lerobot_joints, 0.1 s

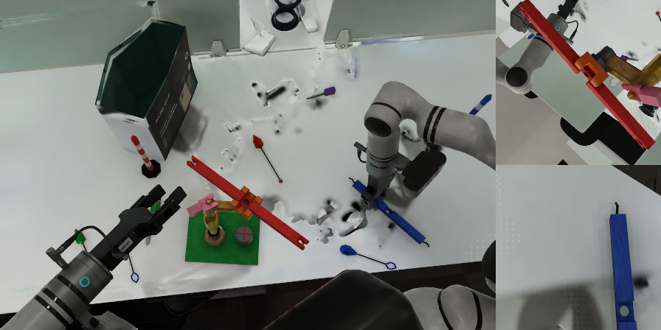R joints 26 79 -128 -75 66 82 -168, 209 -363 29, -24 -6 -97, -20 98 -1, 30. L joints -45 -49 157 102 147 -34 -89, 359 37 363, 32 -92 -24, 61 39 -69, 54. Camera 124 49 1017, 30 -20 -93, -57 -82 0
{"right_j1.pos": 25.9, "right_j2.pos": 79.2, "right_j3.pos": -128.1, "right_j4.pos": -75.1, "right_j5.pos": 66.4, "right_j6.pos": 82.3, "right_j7.pos": -168.5, "right_grip.pos": 47, "left_j1.pos": -44.7, "left_j2.pos": -48.6, "left_j3.pos": 156.5, "left_j4.pos": 101.8, "left_j5.pos": 146.8, "left_j6.pos": -34.2, "left_j7.pos": -88.5, "left_grip.pos": 84}

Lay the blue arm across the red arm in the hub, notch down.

{"right_j1.pos": 25.9, "right_j2.pos": 80.0, "right_j3.pos": -128.3, "right_j4.pos": -73.3, "right_j5.pos": 66.4, "right_j6.pos": 81.8, "right_j7.pos": -169.5, "right_grip.pos": 48, "left_j1.pos": -44.7, "left_j2.pos": -48.6, "left_j3.pos": 156.5, "left_j4.pos": 101.8, "left_j5.pos": 146.8, "left_j6.pos": -34.2, "left_j7.pos": -88.5, "left_grip.pos": 85}
